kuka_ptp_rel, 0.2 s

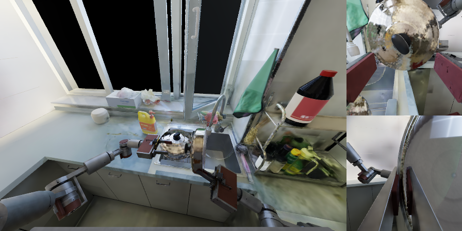R joints 125 -46 -166 -118 -121 24 166, 323 -104 460, 40 86 31, 91 -41 -4, 6. L joints -121 -77 142 -61 45 -71 -73, 475 47 437, -24 -96 12, -97 25 3, 70. Torso joints 155. Base. Camera 55 0 955, 82 2 -58, 1 -100 -3

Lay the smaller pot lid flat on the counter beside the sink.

R: PTP_REL {A1 0.08, A2 0.07, A3 0.00, A4 -0.14, A5 -0.20, A6 -0.03, A7 0.00}
R: GRIP(0.0)
L: PTP_REL {A1 -0.17, A2 -0.32, A3 0.01, A4 0.43, A5 -0.01, A6 -0.51, A7 0.59}
L: GRIP(70.1)
SET_base({forward 0.0, left 0.0, turn_left 0.04})
